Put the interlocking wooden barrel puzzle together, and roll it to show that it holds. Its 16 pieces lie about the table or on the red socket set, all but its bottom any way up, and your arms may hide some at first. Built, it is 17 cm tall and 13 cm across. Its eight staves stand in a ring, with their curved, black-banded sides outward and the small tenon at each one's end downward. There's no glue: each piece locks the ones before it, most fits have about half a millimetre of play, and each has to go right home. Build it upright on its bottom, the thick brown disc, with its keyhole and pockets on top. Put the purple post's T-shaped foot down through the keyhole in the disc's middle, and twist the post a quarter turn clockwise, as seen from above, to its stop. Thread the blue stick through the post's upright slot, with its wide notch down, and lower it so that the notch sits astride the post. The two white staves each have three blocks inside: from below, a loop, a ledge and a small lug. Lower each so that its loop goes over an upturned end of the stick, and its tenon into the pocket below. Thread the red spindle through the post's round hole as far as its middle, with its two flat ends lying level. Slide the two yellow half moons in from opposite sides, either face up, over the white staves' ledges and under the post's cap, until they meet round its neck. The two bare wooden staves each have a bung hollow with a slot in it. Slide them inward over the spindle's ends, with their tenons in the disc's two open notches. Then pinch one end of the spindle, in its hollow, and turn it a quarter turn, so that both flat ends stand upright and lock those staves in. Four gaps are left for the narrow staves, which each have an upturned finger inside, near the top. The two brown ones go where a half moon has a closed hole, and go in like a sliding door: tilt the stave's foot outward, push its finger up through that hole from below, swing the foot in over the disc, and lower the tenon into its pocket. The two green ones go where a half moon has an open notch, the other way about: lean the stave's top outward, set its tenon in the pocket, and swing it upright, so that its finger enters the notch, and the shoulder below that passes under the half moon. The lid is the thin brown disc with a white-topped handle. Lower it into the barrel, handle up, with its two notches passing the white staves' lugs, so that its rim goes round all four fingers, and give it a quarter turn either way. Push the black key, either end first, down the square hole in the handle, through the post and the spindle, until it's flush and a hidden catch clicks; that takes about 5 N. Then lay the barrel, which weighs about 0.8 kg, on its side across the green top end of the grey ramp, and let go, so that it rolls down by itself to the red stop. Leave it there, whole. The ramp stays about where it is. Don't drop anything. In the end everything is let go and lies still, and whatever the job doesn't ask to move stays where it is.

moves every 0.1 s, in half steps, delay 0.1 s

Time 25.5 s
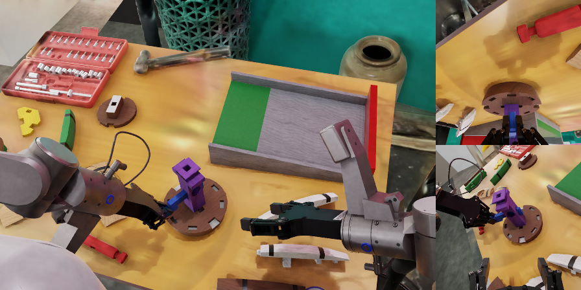C552 R503651334421547540561551561070e550611228 L465666347539586532434501575010e363578331

L513500511
L511500512
L510500510
L510500510
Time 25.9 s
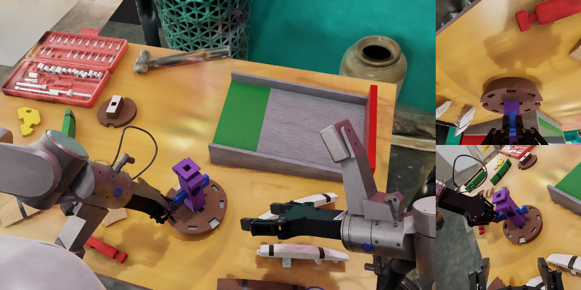C552 R503651334421547540561551561070e550611228 L467666349539586532435502576010e365578332

L508500508
L503500503
hold
hold
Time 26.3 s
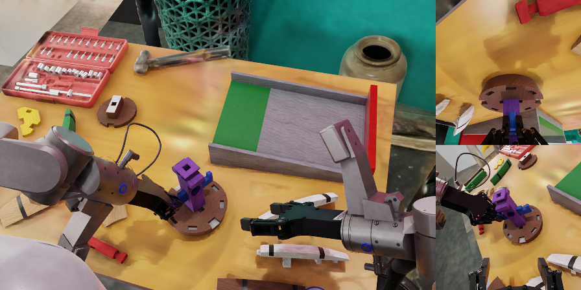C552 R503651334421547540561551561070e550611228 L468666350539586532434501576010e366578332

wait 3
L500502500
L500504500
L500508500
L500512500
L500514498
L500514498
L500510498
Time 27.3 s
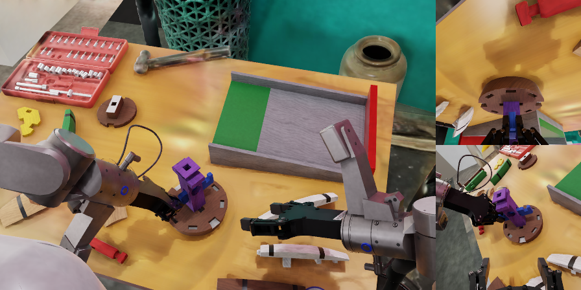C552 R503651334421547540561551561070e550611228 L468667350539586532435501576010e367579332

L500506498
hold
hold
hold
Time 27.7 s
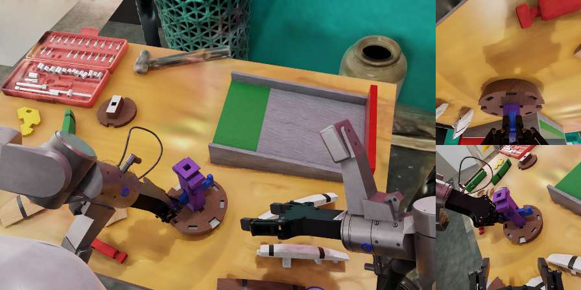C552 R503651334421547540561551561070e550611228 L468668350539586532434501576010e367579332

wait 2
L500500500500500500514
L500500500500500500509
L500500500498500500506
hold
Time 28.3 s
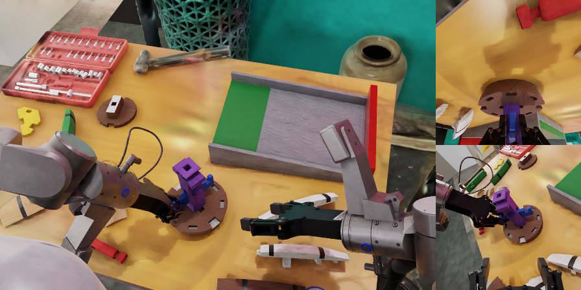C552 R503651334421547540561551561070e550611228 L468668350539586532434502576018e367579332

hold
hold
R503500503506494490500 L495488497
R507498505510490479500 L490480494
R512490508515482466464 L486466491
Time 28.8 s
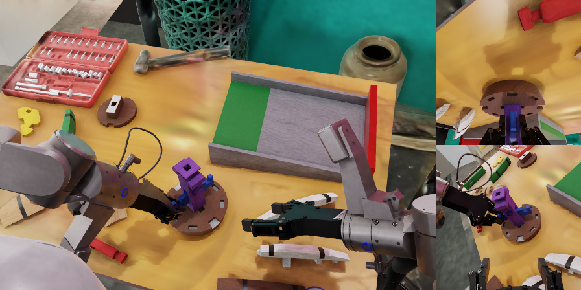C552 R504652334423550539562546563070e552610228 L468667349539587531435502576018e366579332

R515488511521476456464 L481456488
R518490515522474452476 L474444485494492491500
R517494513522474452494 L465438483484482485500
R515498513523474454500 L462458496465460473500
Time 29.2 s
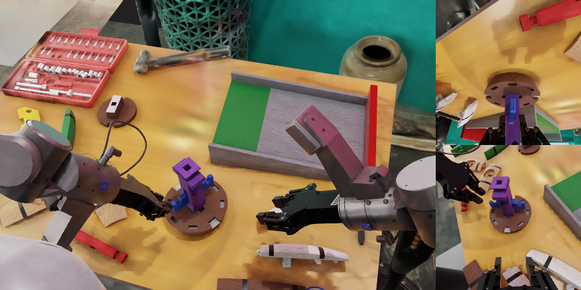C552 R507651337436568536561517578035e559605232 L463659346540587529432508573018e359575329

R515502513521474454500 L467478507449444462500
R515506513520474452500 L460494513444438461500
R515508513522474452500 L456496516444438461500
R513512511523474454500 L456496514444438461500
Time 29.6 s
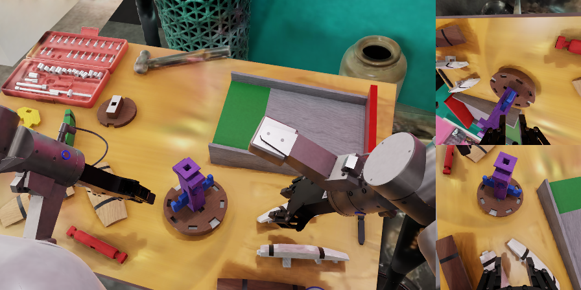C552 R512653339456582537546485588035e564599237 L457653345556582515419549531018e344575319

R515516511521474454500 L456498516444438461500
R513520511521474454500 L457498512442438462500e453508437
R513524511521476454500 L456500512443438464500e460506439
R510530510521476454500 L455500510442438462500
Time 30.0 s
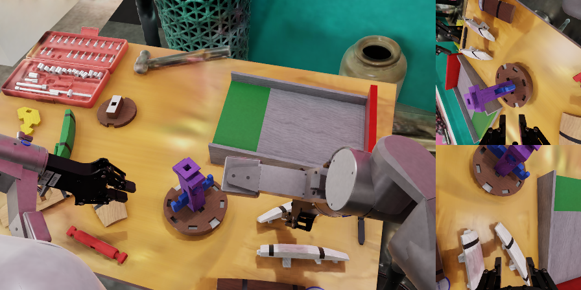C552 R517658343482587546515456589035e567595241 L449651348575565512443573462018e333575306

R510534510519474455500 L455502508442440462500
R508536507516476462500 L459504507448446469500
R508534507515480466500 L464504504455454471500
R507528503510486473500 L474502502467466479500
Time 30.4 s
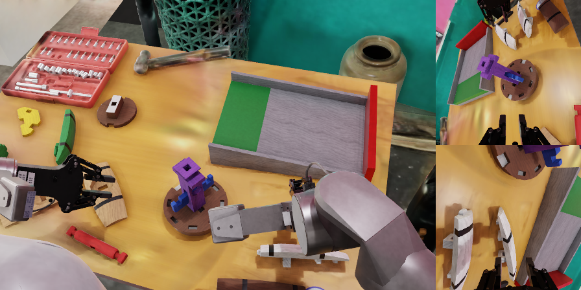C552 R520663345498583555488445583035e567596242 L443650350584551520481562423018e328575299

R500520502506490482500 L481504498477476487500
R500510502505496493500 L491502498488488492500
R498504500e495508495 L497504495
L497502497
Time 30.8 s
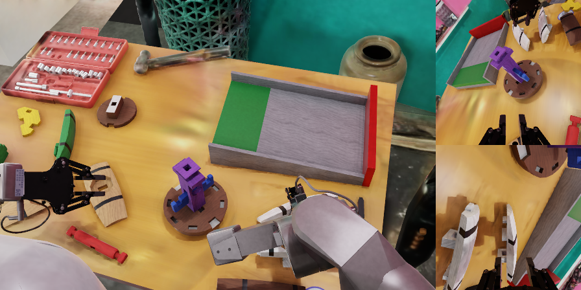C552 R521667346504580560477443579035e566597243 L440650350585546526498551414018e327574296

hold
hold
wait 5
R502520516
R503540532
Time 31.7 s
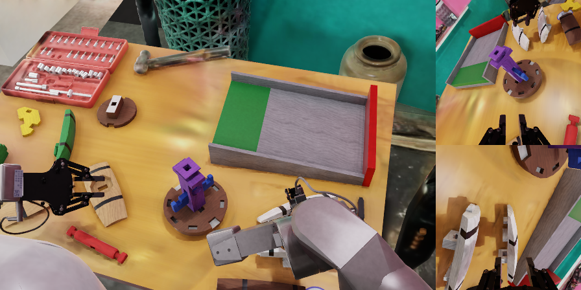C552 R521668346504580559477443579035e565598243 L440650350585546526498551414018e327574296

R503534530
R502520520
R501512514
R501512512
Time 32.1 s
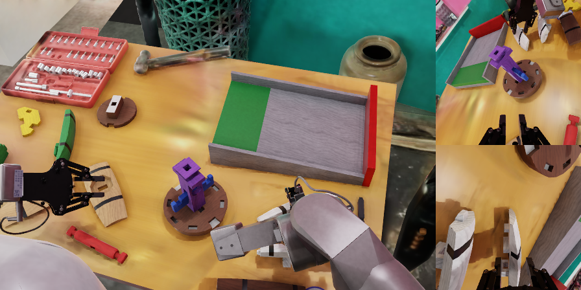C552 R521674350504581559478443579035e562602245 L440650350585546526498551414018e327574296

R499510513
R499510513
R499508513
R500508510
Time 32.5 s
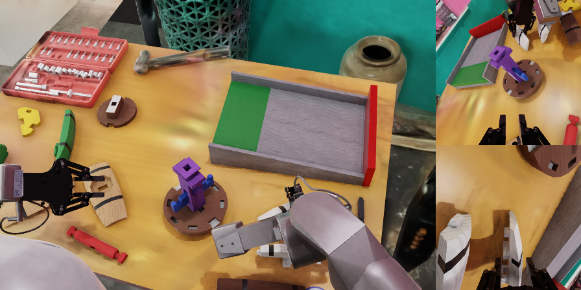C552 R521677352504581559478443579035e561604246 L440650350585546526498551414018e327574296

R499502506500500500465
R499498504500500500465
R498498502500498500479
R498498502500498500482
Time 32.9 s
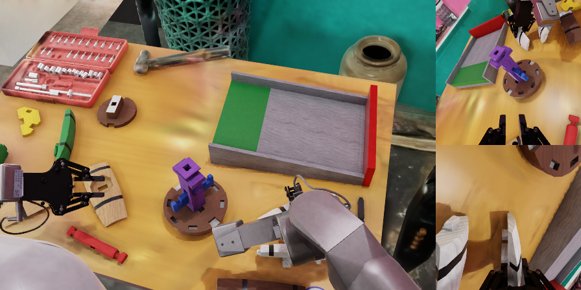C552 R521677353504581559478443579019e560604247 L440650350585546526498551414018e327574296

R500498502500500500482
R500498502502500500482
hold
hold
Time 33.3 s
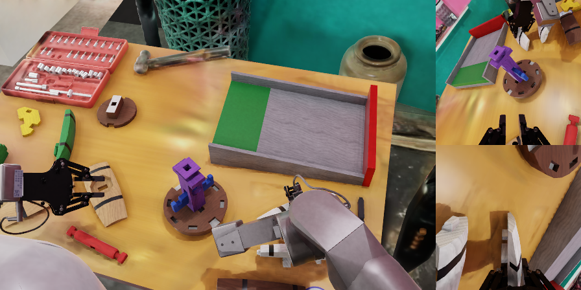C552 R521677353504580559477443579019e561604247 L440650350585546526498551414018e327574296

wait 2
R500488500 L502498516493498504500
R500478500 L505496532483496506500
R498460500 L510488563475492506500
R499448504 L512486579467490507500
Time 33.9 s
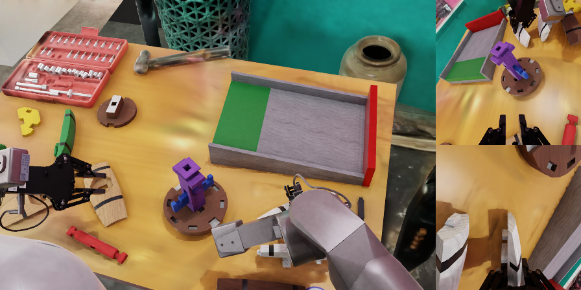C552 R521675352504581559477443579019e561603247 L440651353583552522499540409018e328574298

R490436512501504514490 L512480590467488509500
R481432517500508527490 L514478589467488509500
R469446527502512547490 L514482581469490509500
R454464535502516565490 L510482574473492508500
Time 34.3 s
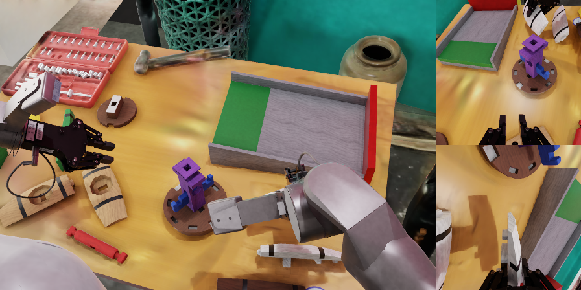C552 R516662355489580559493440580019e562602246 L442649370576564511506511401018e335577308

R458480532500520572490 L508486556481494506500
R458482530500520572490e461544480 L506488544488494503500e526512525
R459482528498520572490e451552482 L505494523494498501500e515512511
R455482528498520574490 L503496512
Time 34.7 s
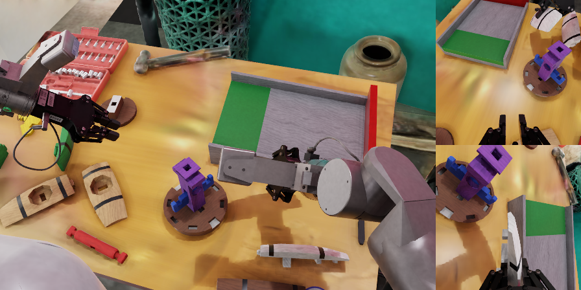C552 R507658361461569561529446579019e558607243 L443647378574567507509501400018e340579314

R456482532498520572490
R456482530498520572490
R456480532498520574490
R454482531498518574490
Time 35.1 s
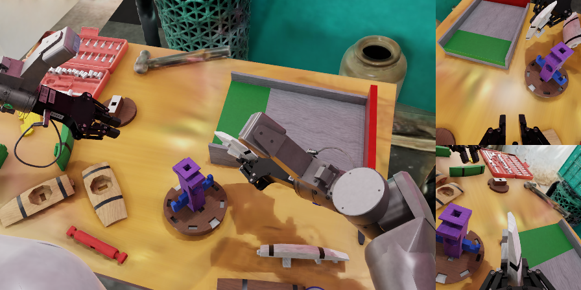C552 R497653367439541568563473573019e546617242 L443647378574567507509500400018e341579315

R459492519498514556490
R467500509499510539490e440528499
R475508497500506520490e459518493
R479516488500502508490
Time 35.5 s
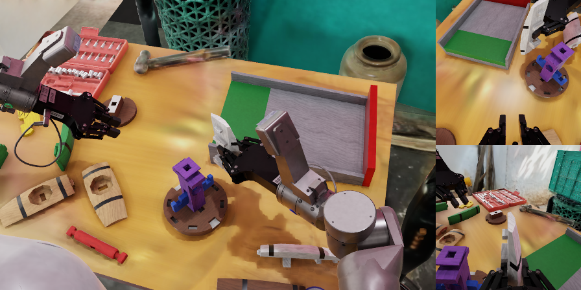C552 R490651370434519573574498567019e535623243 L443647378574567507509500400018e341579315

R485516487
R487512489
R493506495
R496502499
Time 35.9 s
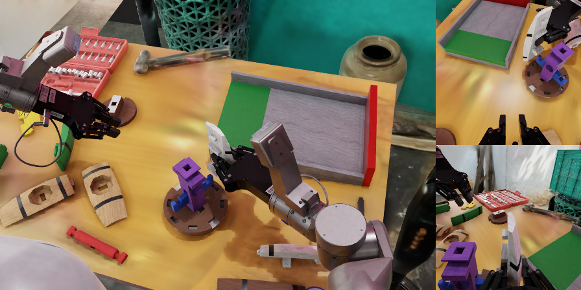C552 R487654368434518573574500567019e532624241 L443647378574567507509500400018e341579315

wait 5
R497498497
R495498495
R492498493500502500490
R492500493
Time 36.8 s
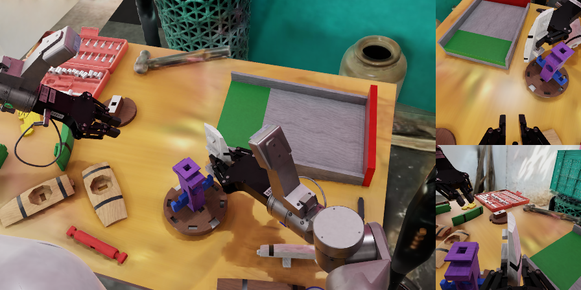C552 R486654368435518574575500566019e532624240 L443647378574567507509500400018e341579315

R490500492
R490500494
R490500494
R492500493
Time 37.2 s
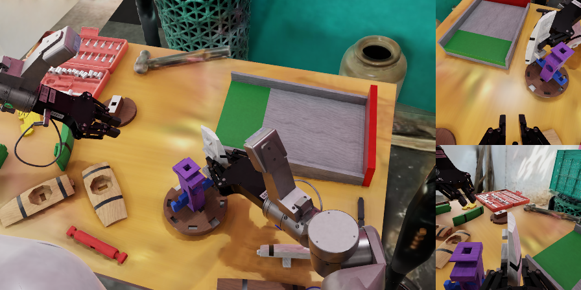C552 R485655367435517574575500566019e531625239 L443647378574567507509500400018e341579315

R495504495
R497506497
R499508496
R500508498
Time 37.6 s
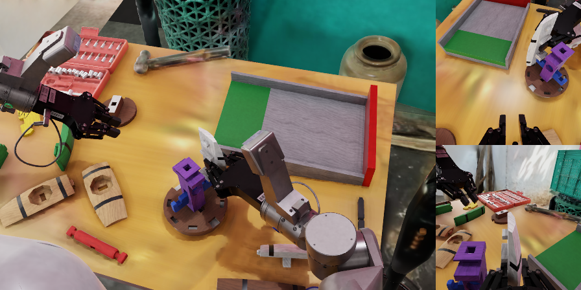C552 R484655366435517574575500566019e531625239 L443647378574567507509500400018e341579315

R500506498
R500506498
R500506500
R500506500
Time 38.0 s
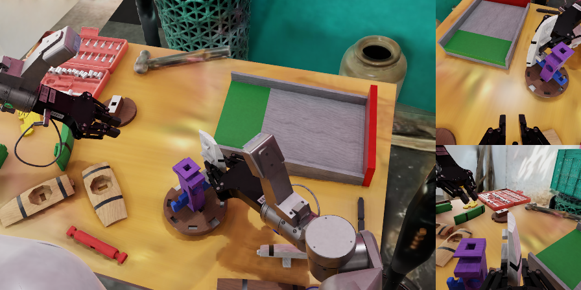C552 R484656366435517574575500566019e531625239 L443647378574567507509500400018e341579315

R500506500
R498508500
R498508500
R500504500
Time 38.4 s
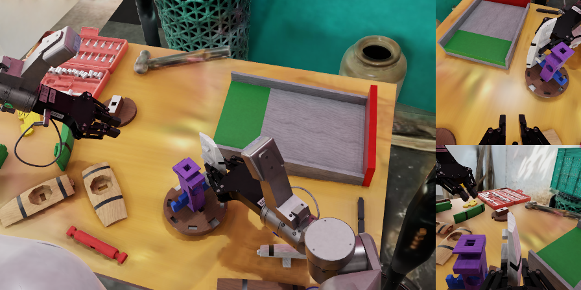C552 R484658366435517574575500566019e530625239 L443647378574567507509500400018e341579315

hold
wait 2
R500502500500500500514
R500502500502500500509
R500502500500500500507
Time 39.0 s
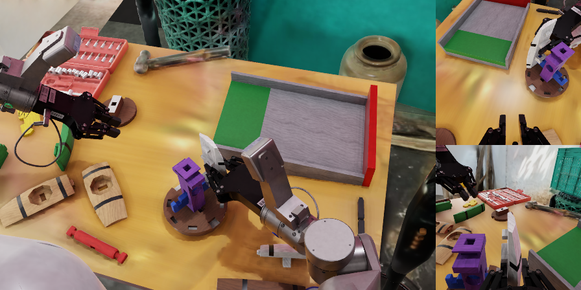C552 R484658366435517574575500566023e530625239 L443647378574567507509500400018e341579315

hold
hold
hold
R507494494
R513494485
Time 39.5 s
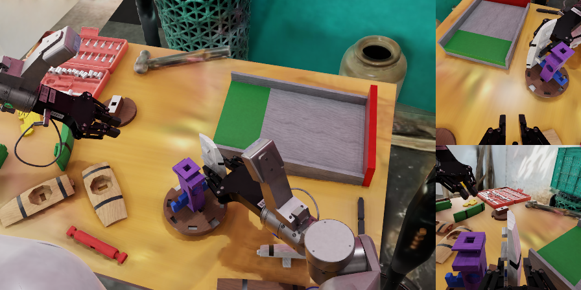C552 R484658366435517574575500566027e530625238 L443647378574567507509500400018e341579315

R526494472
R533494462
R541492454
R546492447
